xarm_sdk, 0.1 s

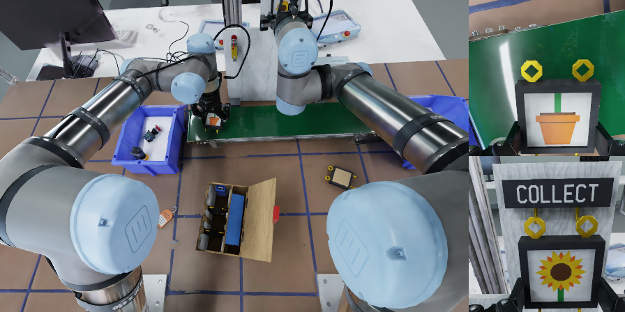R 838 -152 389, 94 -3 -35, -3 -100 0, 72. L 647 93 113, -16 3 -99, -18 -98 0, 72. Camera 183 -26 814, 41 5 -91, -1 -100 -6
right.set_servo_cartesian([838.1, -151.5, 389.3, -180.0, -69.6, -2.0])
right.set_gripper_position(698)
left.set_servo_cartesian([646.8, 92.6, 112.8, 179.9, 9.2, -10.4])
left.set_gripper_position(700)

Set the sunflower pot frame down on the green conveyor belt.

right.set_servo_cartesian([844.1, -150.5, 386.9, -180.0, -69.5, -2.0])
right.set_gripper_position(578)
left.set_servo_cartesian([644.1, 95.9, 81.1, 179.7, 10.4, -10.4])
left.set_gripper_position(578)
